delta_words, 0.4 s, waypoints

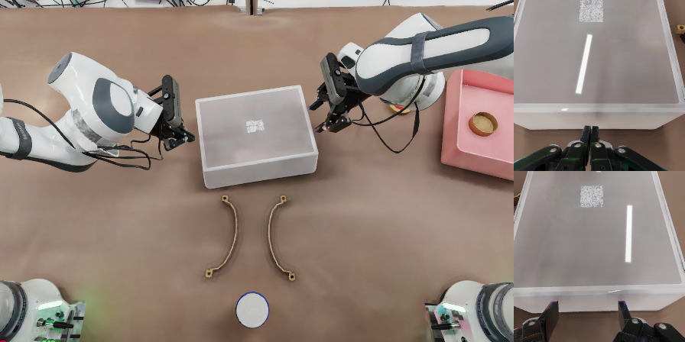R 158 767 463, -52 85 -8, -17 -1 99, 64. L -186 770 405, 50 87 7, 15 0 -99, 0. Camera 867, 0 93 37, 100 0 0

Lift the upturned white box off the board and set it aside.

R left 12 down 4 near 1 cw 1 tipright 1 open 1 L right 22 down 1 away 6 ccw 1
